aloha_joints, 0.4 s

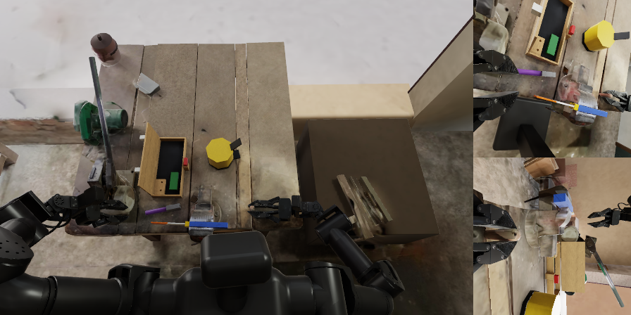R joints 2 -49 27 -101 -29 -13 55, 316 -71 77, 8 97 -22, 100 -8 0, 19. L joints -3 145 -53 -120 65 -35 -42, 270 381 228, 13 -51 -85, -97 -26 0, 29. Camera 17 -13 1265, 41 0 -91, -1 -100 0
[-0.055, 2.532, -0.930, -2.086, 1.137, -0.605, -0.730, 0.28, 0.042, -0.856, 0.474, -1.765, -0.509, -0.232, 0.965, 0.19]

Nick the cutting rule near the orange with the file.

[-0.055, 2.532, -0.930, -2.086, 1.137, -0.605, -0.730, 0.29, 0.064, -0.934, 0.432, -1.897, -0.570, -0.156, 0.927, 0.00]
